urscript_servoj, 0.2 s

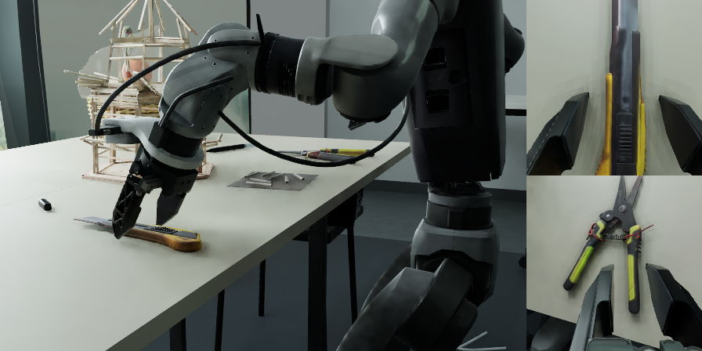R joints 27 -58 -39 -14 54 57 37, 199 -315 63, 62 28 -73, 14 -96 -24, 26. L joints -9 59 10 2 -24 65 -38, 272 332 14, 49 -9 -87, -20 -98 -1, 59. Camera -128 922 199, 38 -91 -18, -92 -39 0
servoj([0.4781, -1.0049, -0.6871, -0.2492, 0.9352, 0.9927, 0.6479]) # right
rq_move(176) # right
servoj([-0.1587, 1.0300, 0.1756, 0.0303, -0.4179, 1.1286, -0.6677]) # left
rq_move(75) # left

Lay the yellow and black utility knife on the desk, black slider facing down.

servoj([0.4834, -1.0113, -0.6962, -0.2460, 0.9355, 0.9981, 0.6500]) # right
rq_move(171) # right
rq_move(70) # left
